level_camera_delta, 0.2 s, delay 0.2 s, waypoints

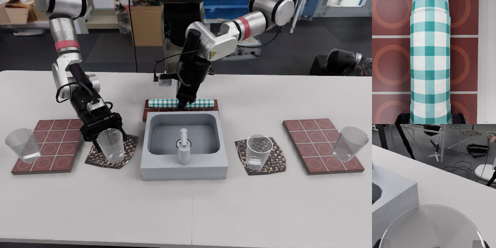R -214 532 472, 56 26 -78, -81 0 -58, 66. L -15 563 694, -31 95 0, 0 0 100, 32. Camera 600, 0 69 72, 100 0 0

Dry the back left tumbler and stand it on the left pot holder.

R502502502500499500522 L499501499500500500531
